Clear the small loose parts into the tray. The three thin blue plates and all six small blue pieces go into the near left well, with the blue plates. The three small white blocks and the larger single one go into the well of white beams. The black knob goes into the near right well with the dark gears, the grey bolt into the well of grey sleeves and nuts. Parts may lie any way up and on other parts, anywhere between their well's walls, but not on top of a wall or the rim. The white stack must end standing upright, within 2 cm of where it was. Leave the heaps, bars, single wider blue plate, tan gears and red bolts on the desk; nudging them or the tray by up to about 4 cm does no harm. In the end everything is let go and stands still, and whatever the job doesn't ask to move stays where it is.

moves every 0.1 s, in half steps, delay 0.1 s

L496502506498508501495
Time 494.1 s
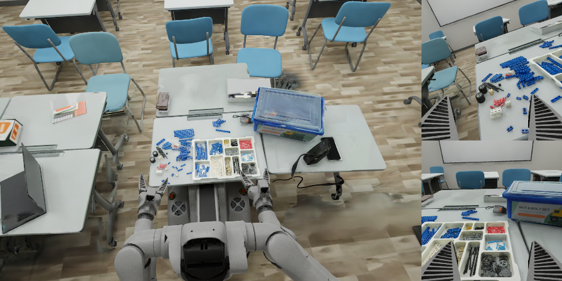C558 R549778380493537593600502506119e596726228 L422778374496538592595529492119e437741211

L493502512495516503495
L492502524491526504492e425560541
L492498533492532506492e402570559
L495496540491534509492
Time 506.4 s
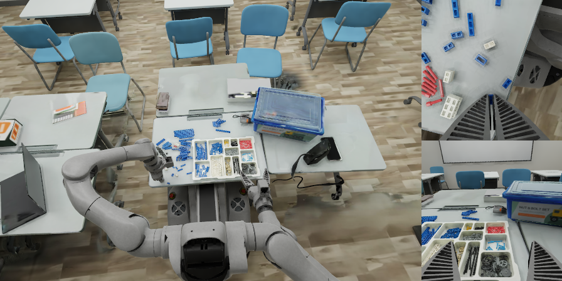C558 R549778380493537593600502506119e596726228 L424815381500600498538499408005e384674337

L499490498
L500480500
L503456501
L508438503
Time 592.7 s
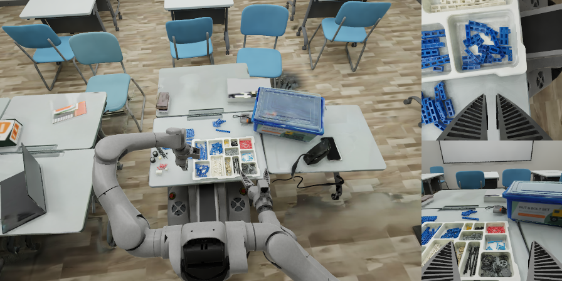C558 R549778380493537593600502506119e596726228 L456806396499600498495498400015e408671352

L425496510503488501500
L427496509502488499500e449504474
L432496511502488499500
L441498507500490500500
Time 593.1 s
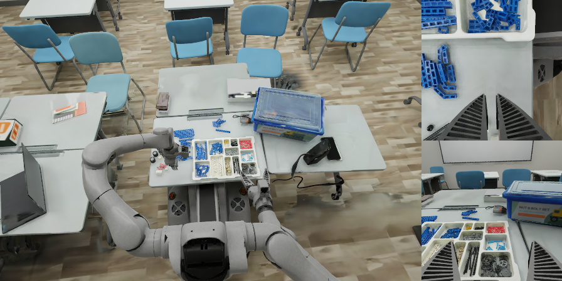C558 R549778380493537593600502506119e596726228 L442806397499600499504499400015e399670348

L461498506
L469498509502496499500
L469500509502496499500
L470500508501496502500
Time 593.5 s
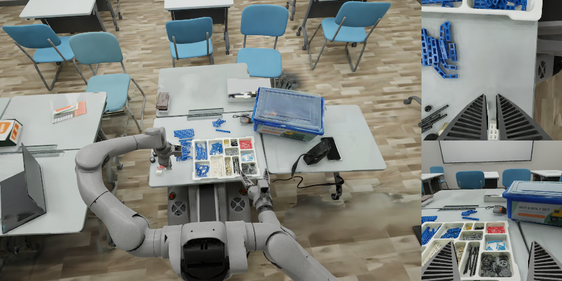C558 R549778380493537593600502506119e596726228 L434806397500600498509498400015e395671345

L477500507501496502500
L478500506
L480500505
L487502504
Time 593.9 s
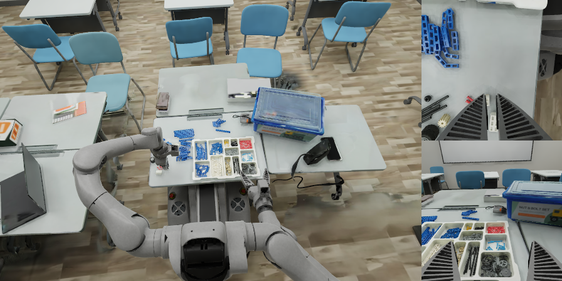C558 R549778380493537593600502506119e596726228 L430806398499600498511498401015e393671344

L489506505502498499500
L489508505
L488508503
L492506502
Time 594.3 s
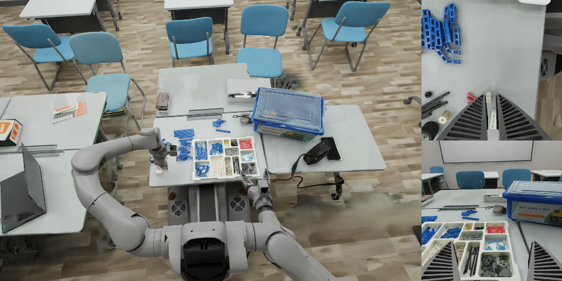C558 R549778380493537593600502506119e596726228 L429807398500600499512499401015e392672343

L495504504
L495502504
L495502504
L497502504
L497502504
L497502504
L497500504
L495500504
L497500504
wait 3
L497510504
L498518505
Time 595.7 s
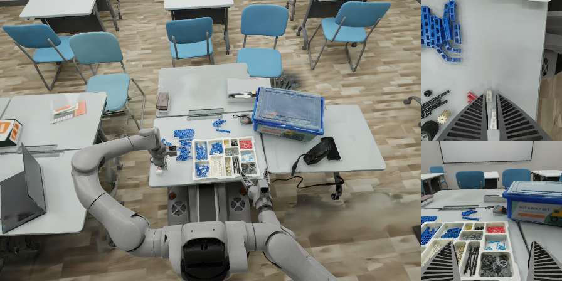C558 R549778380493537593600502506119e596726228 L428808398500600499512499401015e391672343

L498520501
L498516501
L500510500
L500506500
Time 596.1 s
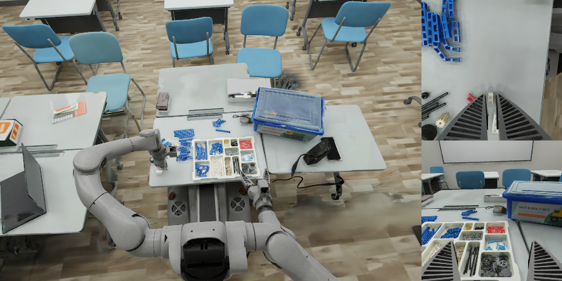C558 R549778380493537593600502506119e596726228 L428811399500600499512499401015e392674344

L500504500
hold
L500502500500500500495
L499502503500500500495
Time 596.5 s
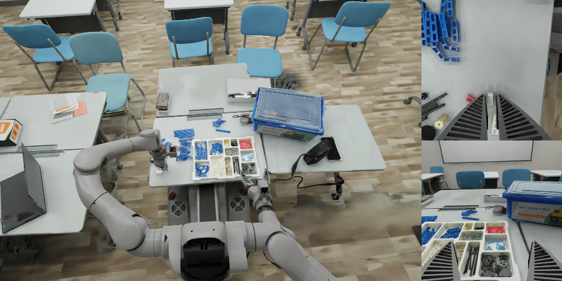C558 R549778380493537593600502506119e596726228 L428812398500600499512499401014e392674344

L499502503500500500495
L500500500500500500495
L500500500500500500495
L500500500500500500496
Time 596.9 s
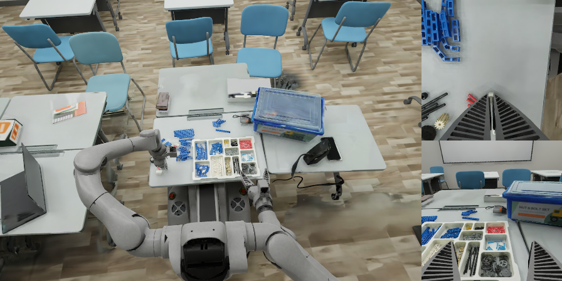C558 R549778380493537593600502506119e596726228 L428812399500600499512499401004e392674344

hold
L502500499500500500495
L502500499500500500495
L500500500500500500495
L502490499500500500509
L502478499
L522464500500496500500
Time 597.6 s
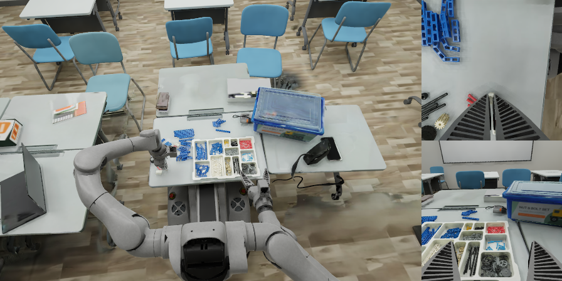C558 R549778380493537593600502506119e596726228 L428811399500600499512499401005e392674345

L542456504500490500500
L560472504500486500500
L566490503499486503500
L570504497497486504500
